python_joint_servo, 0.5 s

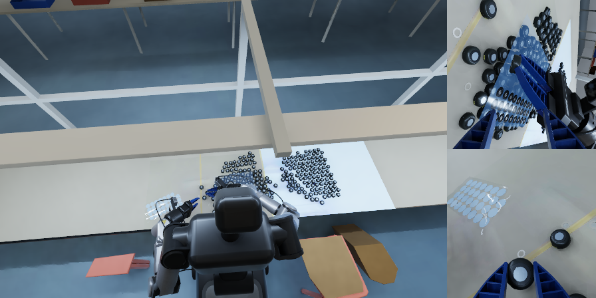R joints -27 -25 45 -82 92 -35 46, 333 105 75, 18 87 -46, 83 -39 -40, 24. L joints 32 21 10 -123 -98 -59 -111, 259 173 133, 58 -65 -49, 42 -28 86, 44. Camera -95 21 1420, 49 -3 -87, -8 -100 -1
right.servo_j([-0.463, -0.434, 0.790, -1.430, 1.610, -0.611, 0.798])
right.gripper.move(0.024)
left.servo_j([0.551, 0.359, 0.173, -2.155, -1.709, -1.025, -1.945])
left.gripper.move(0.044)

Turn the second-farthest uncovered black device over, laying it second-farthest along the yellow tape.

right.servo_j([-0.280, -0.329, 0.598, -1.307, 1.223, -0.773, 0.383])
right.gripper.move(0.018)
left.servo_j([0.523, 0.362, 0.146, -2.035, -1.526, -1.017, -2.062])
left.gripper.move(0.043)
